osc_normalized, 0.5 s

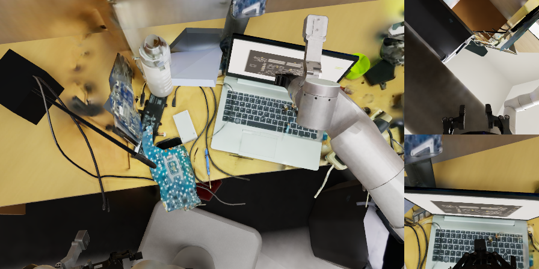R 572 -81 221, 55 12 -82, 18 -98 -2, 0. L 30 153 52, 50 -84 -19, 70 26 67, 33. Camera 189 24 1000, 23 7 -97, 30 -96 0

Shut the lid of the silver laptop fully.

[0.237, -0.246, 0.107, -0.030, -0.010, -0.001, 1.00, 0.000, 0.000, 0.000, 0.000, 0.000, 0.000, 0.03]
